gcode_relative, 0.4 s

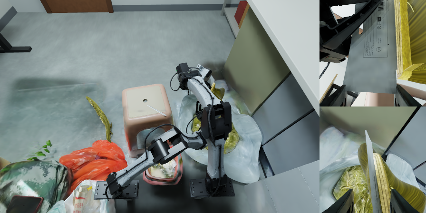R 486 -249 590, 36 -76 -54, -75 -58 31, 39. L 391 -207 550, 98 20 7, 16 -48 -86, 49. Camera -107 20 1297, 55 -1 -84, -2 -100 0

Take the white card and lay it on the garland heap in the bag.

T1 G91 G1 X0.9 Y-2.7 Z-2.2 A-0.1 B0.2 C0.0 S38.1
T2 G91 G1 X-0.3 Y0.7 Z-0.3 A-0.2 B0.0 C0.0 S43.1
